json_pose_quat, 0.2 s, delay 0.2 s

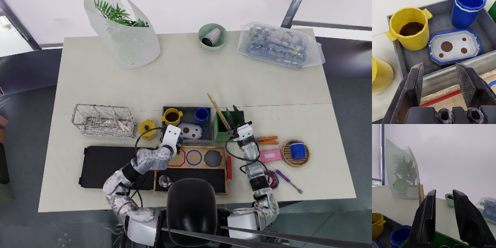R 389 -155 185, 88 35 32, 33 -94 13, 20. L 330 45 74, 67 -26 -69, -38 -92 -3, 40. Camera -26 20 1103, 37 -1 -93, -3 -100 0
{"right": {"position": [0.389, -0.155, 0.185], "rotation": [0.099, -0.563, -0.147, -0.807], "gripper": 0.020}, "left": {"position": [0.330, 0.045, 0.074], "rotation": [0.064, 0.902, -0.184, 0.386], "gripper": 0.040}}

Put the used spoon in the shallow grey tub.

{"right": {"position": [0.389, -0.154, 0.185]}, "left": {"position": [0.294, 0.038, 0.089], "rotation": [0.109, 0.856, -0.337, 0.377]}}
